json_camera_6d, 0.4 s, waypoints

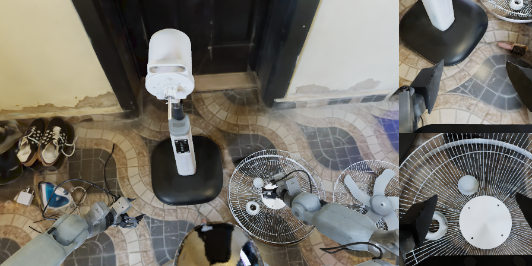R 307 218 1441, -21 -13 97, 91 -38 15, 85. L -221 271 1222, 51 -4 86, 63 70 -34, 69. Camera 1564, -2 -42 -91
{"right": {"position": [0.307, 0.218, 1.441], "rotation": [-0.345, -0.918, -0.194, 0.915, -0.375, 0.150], "gripper": 0.085}, "left": {"position": [-0.221, 0.271, 1.222], "rotation": [0.582, -0.715, -0.387, 0.629, 0.698, -0.342], "gripper": 0.069}}

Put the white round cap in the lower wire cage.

{"right": {"position": [0.306, 0.218, 1.420], "rotation": [-0.341, -0.919, -0.197, 0.914, -0.373, 0.157], "gripper": 0.092}, "left": {"position": [-0.221, 0.271, 1.222], "rotation": [0.582, -0.715, -0.387, 0.629, 0.698, -0.342], "gripper": 0.069}}
